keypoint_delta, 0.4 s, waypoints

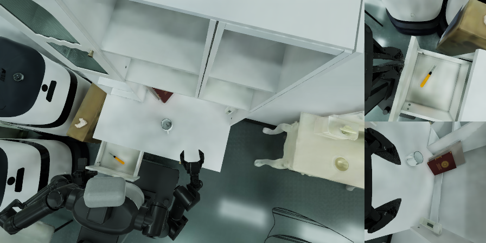R 55 1316 28, -6 58 82, 100 3 5, 92. L -645 1511 -132, 1 99 13, 100 0 -1, 5. Camera 1533, 0 99 16, 100 0 0

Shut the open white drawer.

R499501501499499499499500499 L488559459502499504513499513
